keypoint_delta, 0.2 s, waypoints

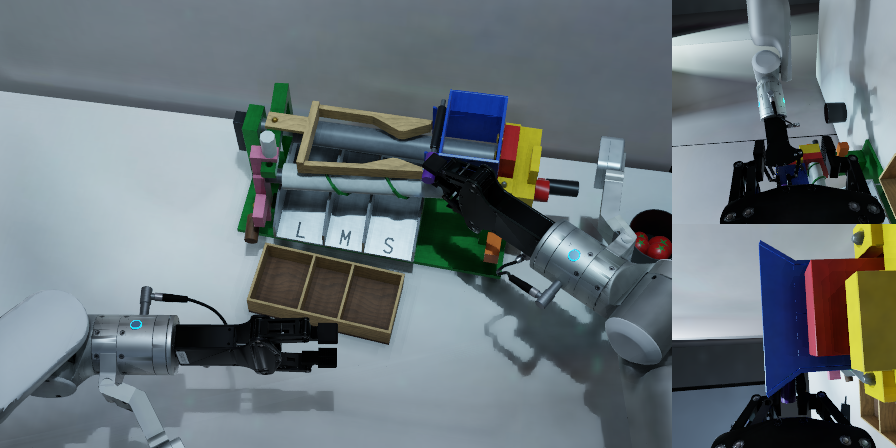R 104 850 539, -74 11 67, 12 99 -3, 13. L -15 866 355, 100 0 -1, 0 100 1, 52. Camera 1043, 0 87 49, 100 0 0

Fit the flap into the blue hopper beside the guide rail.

R500506500499515498497489498 L500500500500504500500495500
